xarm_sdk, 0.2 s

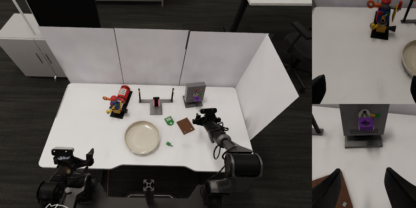R 374 -279 149, 81 9 -57, 12 -99 1, 51. L 108 302 238, 82 -2 -57, 0 -100 4, 100. Camera -153 -35 1028, 55 2 -83, 5 -100 1
right.set_servo_cartesian([373.9, -279.3, 149.2, 178.7, -54.9, 7.9])
right.set_gripper_position(431)
left.set_servo_cartesian([107.8, 302.5, 237.6, 176.4, -55.4, 2.7])
left.set_gripper_position(850)

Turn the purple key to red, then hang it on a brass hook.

right.set_servo_cartesian([416.5, -279.3, 141.1, 178.9, -57.8, 9.1])
right.set_gripper_position(428)
